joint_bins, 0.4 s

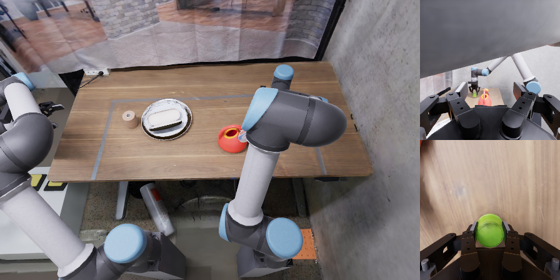R joints -201 -62 104 -132 -90 -100, 602 -333 43, 0 0 -100, 98 -17 0, 39. L joints -141 -43 57 4 -139 193, 425 530 325, 0 -98 19, -100 0 0, 75. Camera -134 -32 1042, 52 1 -86, -3 -100 -2

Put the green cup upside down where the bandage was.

128 131 129 124 128 128 0 128 128 128 128 128 128 224
